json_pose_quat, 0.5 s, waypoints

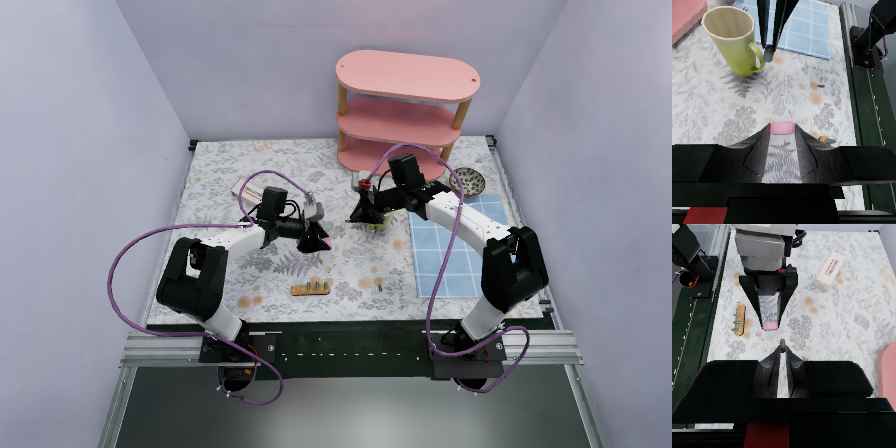R 307 -8 170, 1 90 -43, 100 0 1, 7. L 278 66 92, 5 -93 -37, -98 -11 14, 36. Camera -177 29 949, 51 1 -86, 0 -100 -1
{"right": {"position": [0.307, -0.008, 0.170], "rotation": [0.372, -0.596, -0.601, -0.381], "gripper": 0.007}, "left": {"position": [0.278, 0.066, 0.092], "rotation": [0.416, 0.643, -0.522, 0.375], "gripper": 0.036}}

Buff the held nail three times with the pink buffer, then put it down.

{"right": {"position": [0.301, -0.012, 0.160], "rotation": [0.378, -0.609, -0.597, -0.360], "gripper": 0.002}, "left": {"position": [0.305, 0.057, 0.046], "rotation": [0.327, 0.676, -0.469, 0.465], "gripper": 0.026}}
